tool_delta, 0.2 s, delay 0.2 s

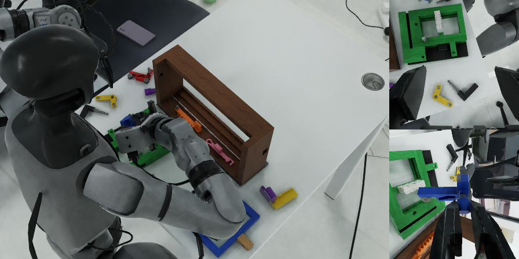R -131 899 614, -56 57 60, -24 -81 54, 13. L -239 905 704, 27 82 -51, -89 1 -46, 79. Camera 1054, 0 84 55, 100 0 0

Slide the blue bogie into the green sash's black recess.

R503506506503501486487 L500500500500500500501
